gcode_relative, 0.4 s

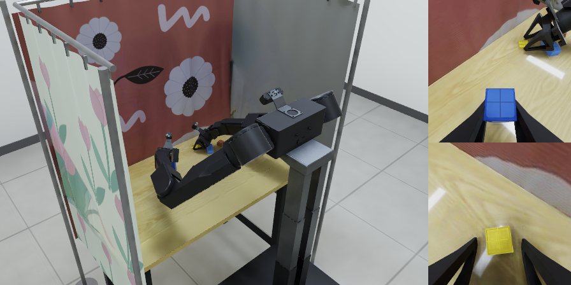R 660 -57 19, 55 40 -73, 59 -80 0, 54. L 571 162 111, 58 -59 -56, -72 -70 -1, 31. Camera -789 1011 1269, 64 -52 -56, -64 -77 0

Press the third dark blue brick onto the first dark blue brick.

T1 G91 G1 X-0.4 Y0.2 Z-1.8 A0.0 B0.0 C0.0 S55.1
T2 G91 G1 X-0.2 Y-0.1 Z-2.0 A0.0 B0.0 C0.0 S0.0
